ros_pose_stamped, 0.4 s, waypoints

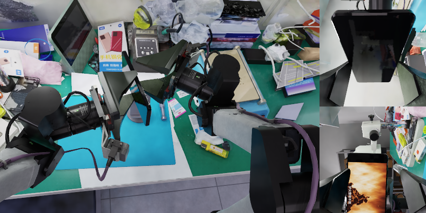R 362 -53 217, 50 86 -3, -5 -1 -100, 86. L 306 -27 234, 32 -95 0, -6 -2 -100, 78. Camera -5 3 725, 47 -16 -87, -7 -99 14
right_pose: {position: {x: 0.3622, y: -0.0531, z: 0.2168}, orientation: {x: -0.691, y: 0.198, z: -0.170, w: 0.674}}
right_gripper: {position: 0.0864}
left_pose: {position: {x: 0.3056, y: -0.0267, z: 0.2338}, orientation: {x: -0.136, y: 0.692, z: -0.702, w: 0.094}}
left_gripper: {position: 0.0780}

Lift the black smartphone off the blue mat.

right_pose: {position: {x: 0.3634, y: -0.0520, z: 0.2237}, orientation: {x: -0.686, y: 0.192, z: -0.183, w: 0.677}}
right_gripper: {position: 0.0870}
left_pose: {position: {x: 0.3017, y: -0.0259, z: 0.2261}, orientation: {x: -0.126, y: 0.694, z: -0.700, w: 0.110}}
left_gripper: {position: 0.0370}
